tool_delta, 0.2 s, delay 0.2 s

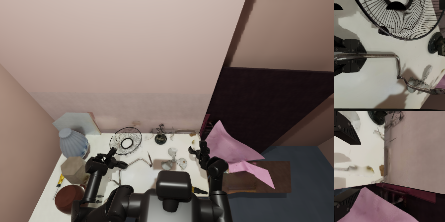R 270 1125 566, -5 65 76, 100 2 5, 108. L -318 1229 438, 61 79 10, 53 -31 -79, 12. Camera 1256, 1 76 65, 100 -2 0

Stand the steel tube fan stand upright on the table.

R496471519495470516500 L500499503500500500528
